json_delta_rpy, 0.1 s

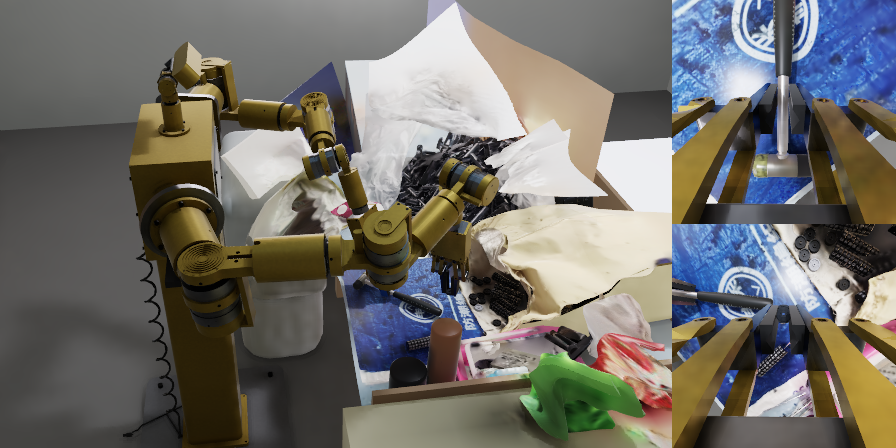R 564 -220 122, 14 20 -97, 82 -57 0, 11. L 440 -87 27, 28 -24 -93, -66 -75 0, 12. Camera 111 -1490 1211, 11 82 -56, 99 -14 0

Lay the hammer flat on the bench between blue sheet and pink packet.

{"right": {"grip": 0.05}, "left": {"position": {"x": 1.1, "y": 3.2, "z": 13.0}, "rotation": {"roll": 0.0, "pitch": -0.1, "yaw": 0.4}, "grip": 0.00}}
